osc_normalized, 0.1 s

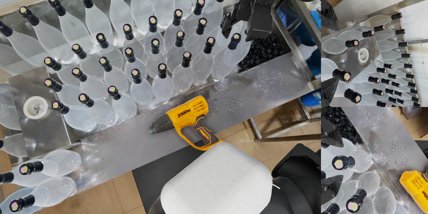R 450 -321 207, -10 0 -99, 53 85 -5, 59. L 272 554 325, 72 -39 -58, -48 -88 0, 92. Camera 201 48 845, 18 -7 -98, -35 -93 0

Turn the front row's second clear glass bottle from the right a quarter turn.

[0.004, 0.002, 0.060, 0.000, 0.000, 0.000, -0.30, 0.000, 0.000, 0.000, 0.000, 0.000, 0.000, -1.00]
